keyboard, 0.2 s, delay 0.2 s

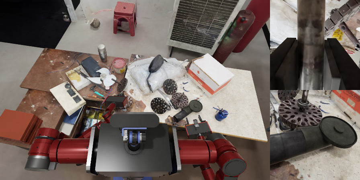R 437 1097 426, 0 38 92, 95 -29 12, 78. L -93 1124 637, 30 49 82, -95 26 19, 16. Camera 1255, 1 85 52, 100 -1 0

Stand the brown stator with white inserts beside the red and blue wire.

L> f3 x16
